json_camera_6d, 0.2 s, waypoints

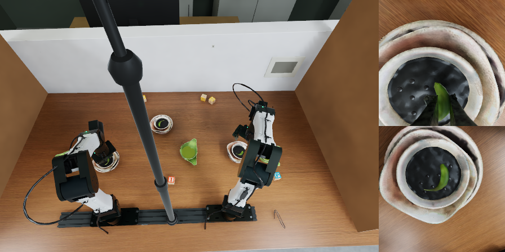R 271 89 971, -2 55 83, 80 51 -32, 100. L -405 156 1008, -12 46 88, 73 -56 39, 10. Camera 995, 2 -56 -83
{"right": {"position": [0.271, 0.089, 0.971], "rotation": [0.605, -0.655, 0.453, 0.796, 0.514, -0.321], "gripper": 0.100}, "left": {"position": [-0.405, 0.156, 1.008], "rotation": [-0.670, -0.693, 0.268, 0.732, -0.555, 0.395], "gripper": 0.010}}

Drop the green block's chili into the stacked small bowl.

{"right": {"position": [0.271, 0.088, 0.971], "rotation": [0.605, -0.655, 0.453, 0.796, 0.514, -0.321], "gripper": 0.100}, "left": {"position": [-0.410, 0.152, 1.005], "rotation": [-0.666, -0.701, 0.254, 0.734, -0.556, 0.390], "gripper": 0.000}}
